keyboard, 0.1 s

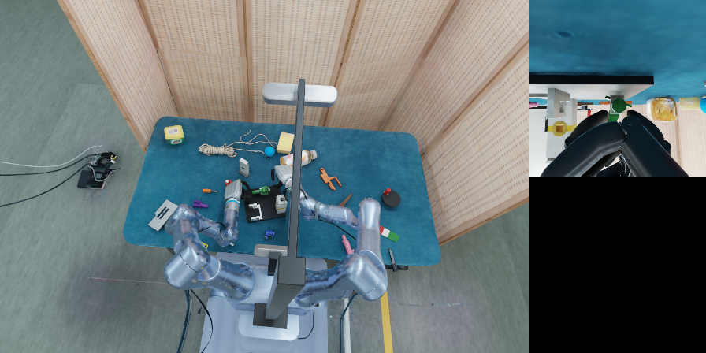R 61 1202 612, -69 71 -13, -19 -1 98, 22, tips -29 100 108, -51 117 133, -52 87 95, -55 85 65, -70 83 53. L -44 1260 592, 85 47 23, -25 -1 97, 21, tips 20 101 113, 44 114 136, 38 76 82, 48 74 63, 62 70 51. Camera 1297, 2 88 47, 100 -2 0

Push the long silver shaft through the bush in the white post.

R> z6 L> a7 r4 s2 z6
